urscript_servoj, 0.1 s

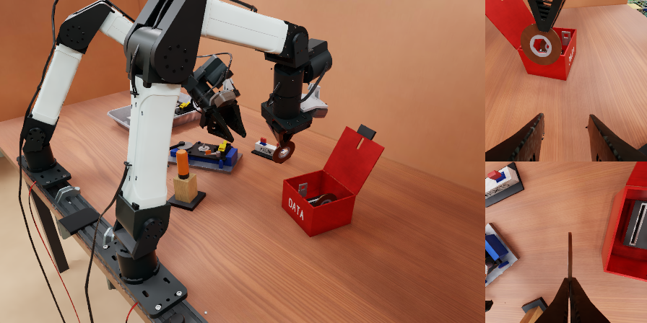R joints -3 104 87 -60 -12 11, 391 -237 159, 23 18 -96, -20 -95 -23, 3. L joints -29 121 80 -8 56 47, 371 -101 135, -6 -90 -42, -99 9 -5, 35. Camera -183 -695 521, 60 62 -50, 72 -70 0
servoj([-0.0526, 1.8189, 1.5211, -1.0502, -0.2035, 0.1863]) # right
rq_move(248) # right
servoj([-0.4988, 2.1126, 1.3978, -0.1483, 0.9847, 0.8267]) # left
rq_move(157) # left

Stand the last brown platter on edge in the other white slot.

servoj([-0.1017, 1.8480, 1.5895, -1.0612, -0.0858, 0.1780]) # right
rq_move(255) # right
servoj([-0.4972, 2.0442, 1.3375, -0.1718, 0.8721, 0.7450]) # left
rq_move(159) # left
